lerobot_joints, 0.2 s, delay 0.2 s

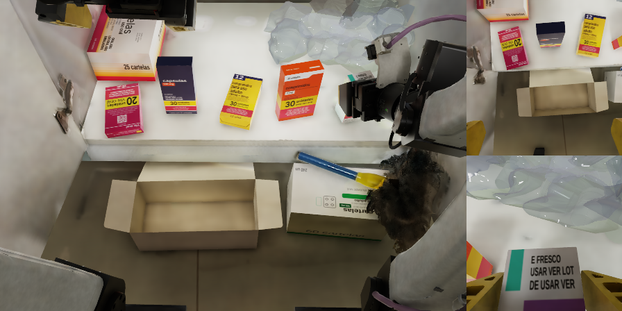R joints -16 96 34 28 -27 -17, 403 -216 221, 83 23 -50, 27 -96 0, 54. L joints -16 78 97 -84 -8 -13, 271 125 455, 44 2 -90, -2 -100 -3, 94. Camera -89 3 711, 57 2 -82, 2 -100 -1
{"right_j1.pos": -15.6, "right_j2.pos": 96.2, "right_j3.pos": 33.7, "right_j4.pos": 28.3, "right_j5.pos": -26.6, "right_j6.pos": -17.0, "right_grip.pos": 57, "left_j1.pos": -16.4, "left_j2.pos": 77.8, "left_j3.pos": 97.3, "left_j4.pos": -84.5, "left_j5.pos": -8.2, "left_j6.pos": -13.2, "left_grip.pos": 100}

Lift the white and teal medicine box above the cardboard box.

{"right_j1.pos": -15.6, "right_j2.pos": 96.2, "right_j3.pos": 33.7, "right_j4.pos": 27.7, "right_j5.pos": -26.8, "right_j6.pos": -17.1, "right_grip.pos": 47, "left_j1.pos": -16.4, "left_j2.pos": 77.8, "left_j3.pos": 97.3, "left_j4.pos": -84.5, "left_j5.pos": -8.2, "left_j6.pos": -13.2, "left_grip.pos": 100}
